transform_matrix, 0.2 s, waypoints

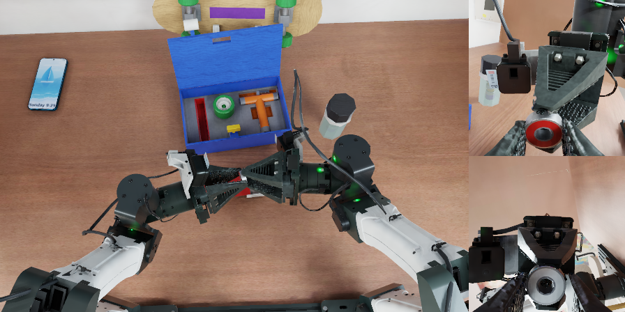R 253 -7 202, 10 99 -9, -24 -6 -97, 26. L 249 16 203, 28 -96 -1, -93 -27 26, 25. Camera 23 20 891, 37 0 -93, -3 -100 -1
right matrix: 0.965 -0.244 0.098 0.253 -0.117 -0.064 0.991 -0.007 -0.235 -0.968 -0.091 0.202; gripper: 0.026
left matrix: 0.254 -0.927 0.276 0.249 0.068 -0.268 -0.961 0.016 0.965 0.263 -0.005 0.203; gripper: 0.025

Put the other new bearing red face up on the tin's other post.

right matrix: 0.965 -0.244 0.100 0.253 -0.119 -0.064 0.991 -0.007 -0.235 -0.968 -0.091 0.202; gripper: 0.039
left matrix: 0.255 -0.929 0.268 0.248 0.066 -0.259 -0.964 0.016 0.965 0.263 -0.005 0.203; gripper: 0.000
